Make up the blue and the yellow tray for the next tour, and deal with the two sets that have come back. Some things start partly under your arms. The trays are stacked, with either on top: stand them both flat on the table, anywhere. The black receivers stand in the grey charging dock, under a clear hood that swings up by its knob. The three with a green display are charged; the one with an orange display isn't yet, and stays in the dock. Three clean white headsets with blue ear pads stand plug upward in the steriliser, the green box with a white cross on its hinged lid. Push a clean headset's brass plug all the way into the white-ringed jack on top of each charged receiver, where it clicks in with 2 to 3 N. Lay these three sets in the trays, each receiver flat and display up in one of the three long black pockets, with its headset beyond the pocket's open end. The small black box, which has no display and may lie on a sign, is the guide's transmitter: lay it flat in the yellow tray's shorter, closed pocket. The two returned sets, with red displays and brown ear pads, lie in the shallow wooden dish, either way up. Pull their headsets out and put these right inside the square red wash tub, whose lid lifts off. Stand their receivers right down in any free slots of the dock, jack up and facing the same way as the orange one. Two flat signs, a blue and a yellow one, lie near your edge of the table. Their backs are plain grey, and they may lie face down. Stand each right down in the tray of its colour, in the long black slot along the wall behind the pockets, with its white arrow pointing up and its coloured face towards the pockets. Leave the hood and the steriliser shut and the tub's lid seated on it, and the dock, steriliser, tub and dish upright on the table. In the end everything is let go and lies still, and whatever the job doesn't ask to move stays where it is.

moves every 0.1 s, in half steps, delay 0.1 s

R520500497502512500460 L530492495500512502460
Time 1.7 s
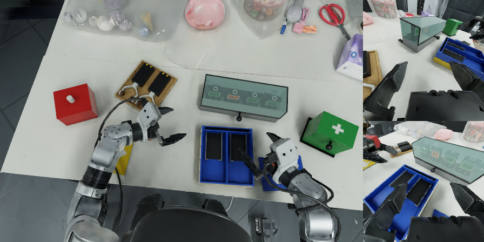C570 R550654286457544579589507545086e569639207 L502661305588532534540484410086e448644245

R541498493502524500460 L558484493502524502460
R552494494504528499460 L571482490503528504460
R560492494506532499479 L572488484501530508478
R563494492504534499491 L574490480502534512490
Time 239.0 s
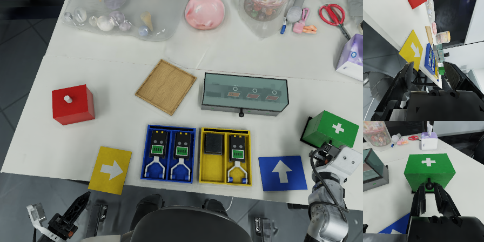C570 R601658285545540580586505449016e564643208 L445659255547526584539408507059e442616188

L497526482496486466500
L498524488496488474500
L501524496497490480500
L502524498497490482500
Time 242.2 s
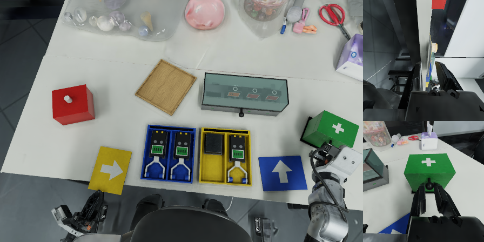C570 R601658285545540580586505449016e564643208 L448674259540502591504400501027e444634199

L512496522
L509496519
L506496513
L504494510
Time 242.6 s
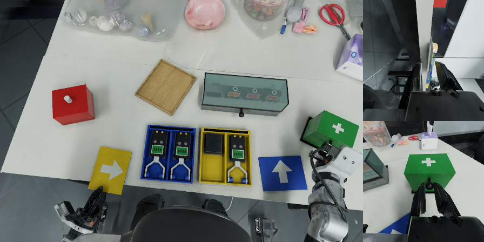C570 R601658285545540580586505449016e564643208 L449674261541503591504400501027e444635199

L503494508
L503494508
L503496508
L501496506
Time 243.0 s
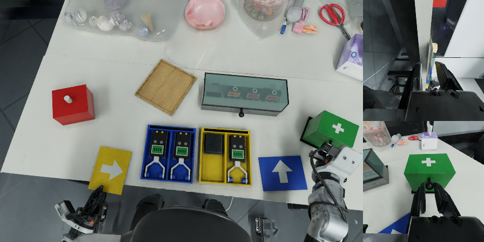C570 R601658285545540580586505449016e564643208 L449674262541502591504400500027e444635199

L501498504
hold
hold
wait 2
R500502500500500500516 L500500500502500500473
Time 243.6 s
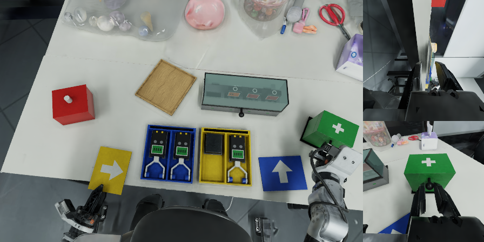C570 R601658285545540580586505449016e564643208 L450674262541501591504400499027e444635199

R500502500500500500516 L500500500502500500473
R503480508507500495511 L500500498500500500487
R507466515511500492500
R504474512507500495500
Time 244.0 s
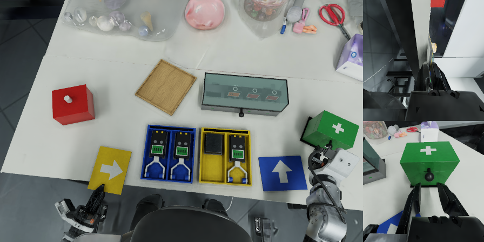C570 R600662284544545578586505449031e564643208 L449673263541500591504400499004e444635200

R505484505505500495500
R502490502
R491484481
R478480463500498500500
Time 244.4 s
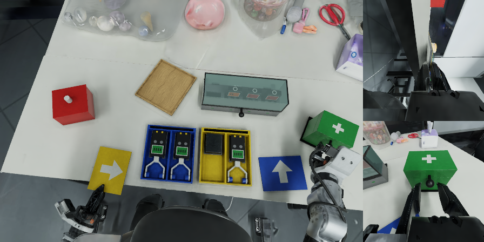C570 R601659285545541579586504449031e564643207 L449673263541500591504400499004e444635199

R454470467511484502500
R439462484521472505500
R431456497527464504500 L502478502
R430454503531462503500 L502454502502502500497
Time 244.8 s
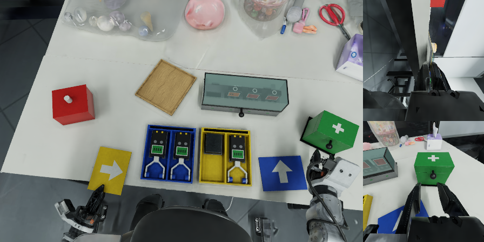C570 R594655279537536586590507458031e561642200 L450673262541501591504400499004e444635199

R434460505529464505500 L516432514512506498497
R440464504525468506500 L531422529523510494497
R450474502519474505500 L533432529523510494497
R452476502517474507500 L537436528525510494497
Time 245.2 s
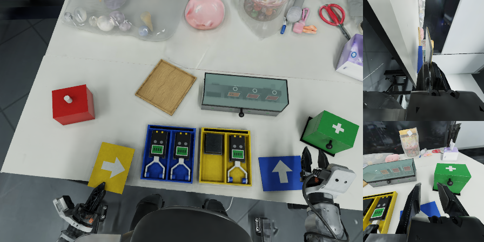C570 R583648280517522596597514479031e559641195 L453664264546496589503400494004e444632196

R447476501518474509500 L543438529527512493497
R449478500516474510500 L544440531528512495497
R447476499516474512500 L548438533529514493497
R443474499516472514500 L550436534531516493497
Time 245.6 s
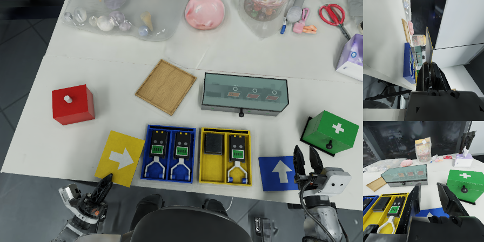C570 R575643280502512599598518496031e557641194 L461654268553483583500402480004e445633197

R447476499514474514500 L546440531529514493497
R443476499515472516500 L548440531529514493497
R439474498513472518500 L552438532531516493497
R445474499513474516500 L547444529529514491497
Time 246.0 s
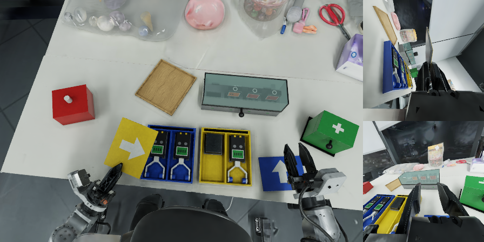C570 R566638281486502599596524513031e557642194 L469645274560469574496407465004e445636201

R441470500513474518500 L549446528529516491497
R435468499512472522500 L554446530529518493497
R441472498509474521500 L549450526528516495497
R437472498510472523500 L551454524528516495497e516530550
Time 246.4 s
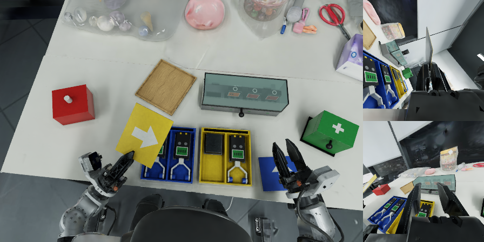C570 R557632281471492595591530530031e557642195 L478636279565455562488414451004e446642208

R429468499508470525500 L555450527532518495497e518532562
R437472498508476523500 L551458524526516496497
R435472497504476526500 L548464522524516496497
R431468499503476528500 L551460526525518494497
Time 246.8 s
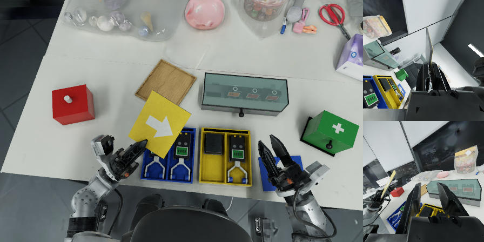C570 R547626281459483589581537545031e557644197 L486629283569445548481423439004e448646218

R433468499502476526500 L549460526525516494497
R433468497501478528500 L547462525525516494497
R429468498499478531500 L548462522527516493497
R429466498497478531500e493510521 L548462522527516493497
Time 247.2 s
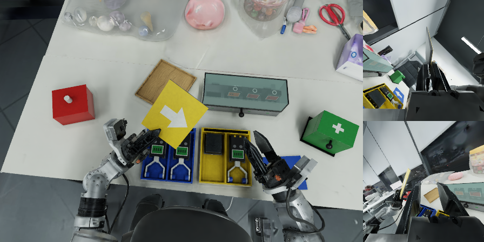C570 R536620281451475584570546555031e556645201 L494623288571438533473433431004e450649228

R449478496497484521500e500504512 L533474515517510495497
R457482497497486517500 L526478512515510495497
R461482498497490517500 L526476510515510495497
R459482497497490519500 L526474512517510495497
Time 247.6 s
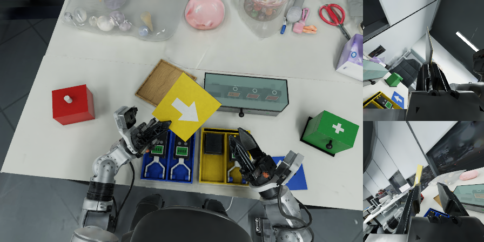C570 R528615281448470580560553559031e555647204 L499620291572434522468440427004e453649237

R463486496495490517500 L524476508513508496497
R469488497496490513500 L519476507513506496497
R471490497498490511500 L517478505512506496497
R475492498498492511500 L517478505512506496497
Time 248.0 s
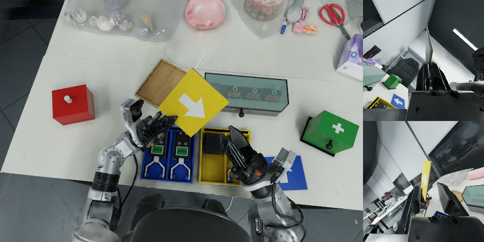C570 R523613281448467579555558561031e553648206 L502618293572433516465444425004e455648242

R475492498498492511500 L517478503512506496497
R475492498498492511500 L517478503512506496497
R477494496496492511500 L514478502512506496497
R483496497497494509500e502500502 L512480500510504496497
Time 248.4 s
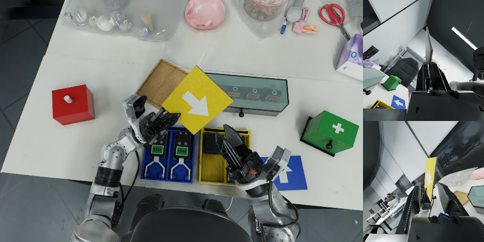C570 R521611281448466578552560561031e552649207 L504617294572432513463447424004e456648244

R487498496499494506500e506498499 L508482499508504497497
R491498497499494504500 L508482499508504497497
R494500499497496505500 L506482499508504497497
R494502499497496505500 L506482499508502497497
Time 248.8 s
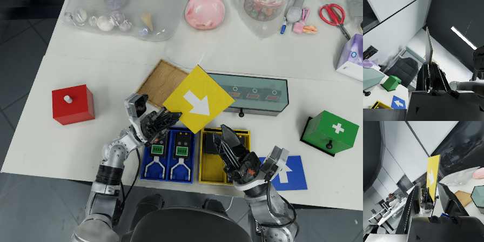C570 R519611281447465577550561562031e553648207 L505617294572432511462448423004e456647245

R494502499 L504488497
R496502499 L504492499
L504492497
L502494500
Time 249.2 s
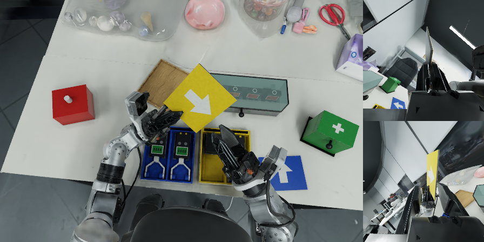C570 R519611281446465577548562562031e553649208 L505615294571431509462450423004e457647246

hold
hold
hold
hold
R504508513511490504490
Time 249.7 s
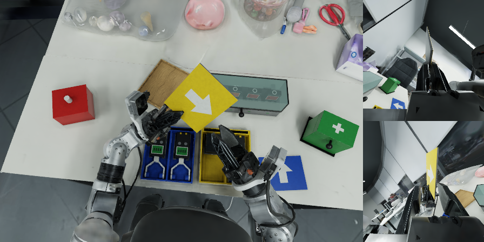C570 R519611280446465577548562562031e553649208 L505615294571431509461450422004e457647246

R508514527521480507490
R503512540519482505494
R494504535512488502500
R488498528508494501500
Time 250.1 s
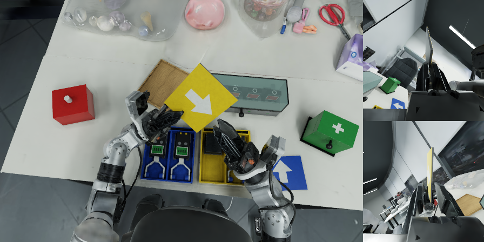C570 R519612285441456567539557572022e553649213 L505615294571431509461450422004e457647246

R493498517
R492496513
R492492511
R490490512
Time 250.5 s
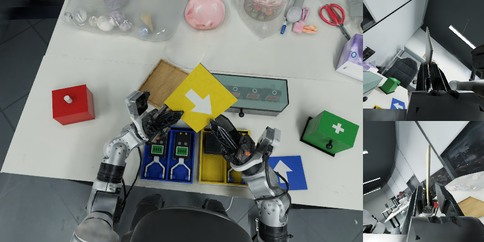C570 R517612288439454565537556574022e552649218 L505615294571431509461450422004e457647246

R490490512
R490490512
R490490512
R493494509
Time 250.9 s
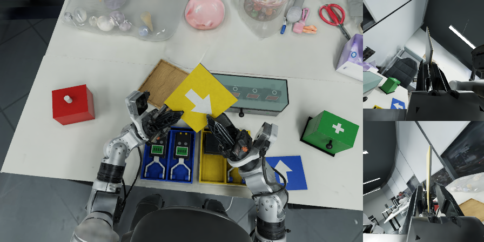C570 R516610290440454565537556574022e552650220 L505615294571431509461450422004e457647246

R495498505
hold
hold
hold
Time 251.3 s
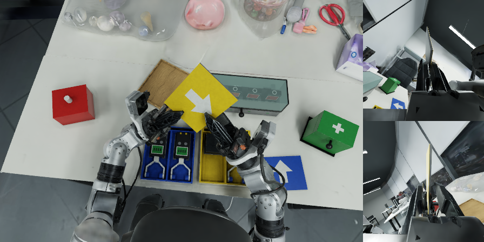C570 R515610290439454565537556574022e551650221 L505615294571431509461450422004e457647246

R500496502
hold
hold
hold
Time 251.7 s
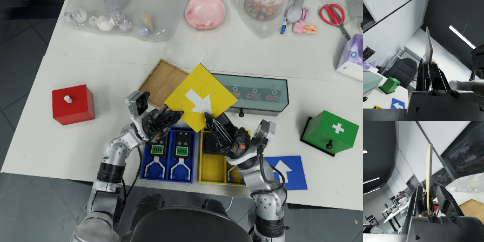C570 R515610290439454565537555574022e551650221 L505615294571431509461450422004e457647246

R500498500500500500478
R500500500500500500478
R500500500500500500491
hold
